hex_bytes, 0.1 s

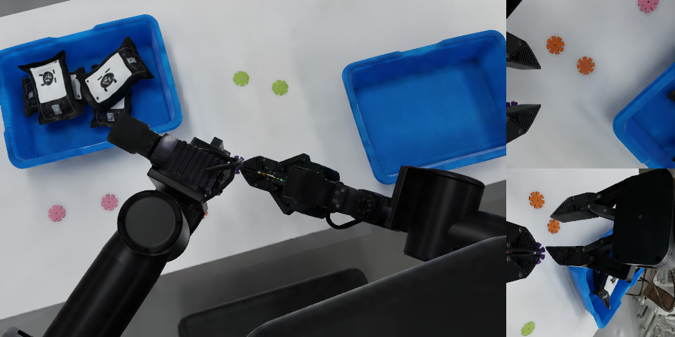R -7 891 202, -74 56 37, 32 -20 93, 1. L -69 906 195, 7 99 15, 46 -16 87, 43. Camera 1008, 0 97 22, 100 0 0

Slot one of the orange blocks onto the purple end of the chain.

7F880E80285A7FA884FFF81C75586F85E7EF86C93D
